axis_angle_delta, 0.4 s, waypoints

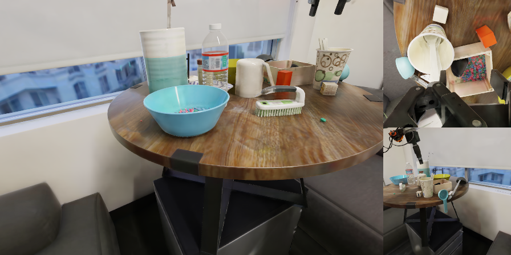R 469 -117 207, 16 -12 -98, 61 79 0, 57. Camera 197 490 193, 74 -48 -47, -57 -82 -6

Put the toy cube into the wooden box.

position: -5.7 0.7 -4.2; rotation: -0.48 -0.52 -0.71 9.5; gripper: 5.7
